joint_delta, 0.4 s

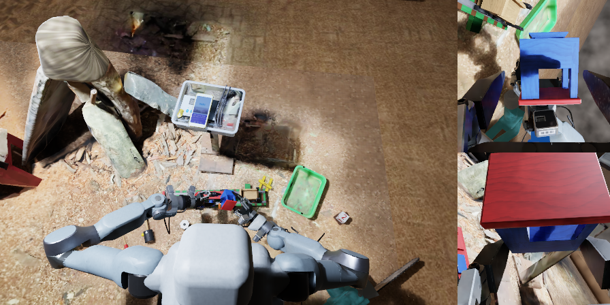R joints -56 37 -43 97 -29 16 40, 341 -29 281, 66 76 1, 44 -40 80, 64. L joints 35 -19 40 -117 -151 18 -8, 320 35 313, 22 -84 -49, 44 -37 82, 74. Camera 25 -30 1568, 40 1 -92, 3 -100 0

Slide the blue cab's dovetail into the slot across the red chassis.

R486457519520569543532459 L504523499513561536547492
